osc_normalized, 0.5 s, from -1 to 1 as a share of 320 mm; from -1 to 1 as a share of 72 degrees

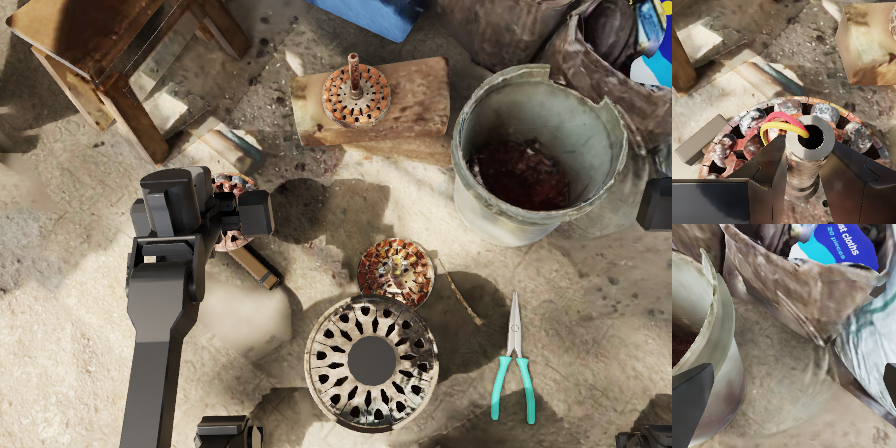R 351 -317 283, 76 -2 -65, -3 -100 0, 86. L 359 328 216, 71 4 -71, 6 -100 0, 12. Camera 75 86 980, 30 8 -95, 2 -100 -8

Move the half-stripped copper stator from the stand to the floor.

[0.000, 0.000, 0.000, 0.000, 0.000, 0.000, -1.00, -0.189, 0.436, -0.322, 0.013, -0.013, 0.460, 1.00]
